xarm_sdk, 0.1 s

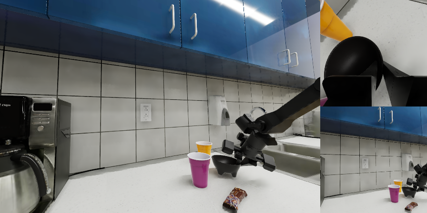R 455 -125 60, 62 -17 -76, -62 -71 -35, 7. Camera 51 407 286, 93 -35 8, -35 -94 -2
arm.set_servo_cartesian([455.4, -124.8, 60.5, -155.5, -32.9, -54.9])
arm.set_gripper_position(65)

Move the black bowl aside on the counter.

arm.set_servo_cartesian([456.2, -126.2, 50.9, -155.5, -33.1, -55.2])
arm.set_gripper_position(16)
